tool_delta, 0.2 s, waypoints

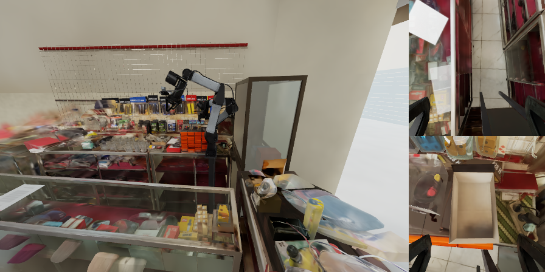R 2 313 1459, -4 77 64, 100 0 6, 92. L -226 118 958, -50 87 4, 12 2 99, 98. Camera 671, 0 31 95, 100 1 0

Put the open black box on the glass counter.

R490491544500500500500
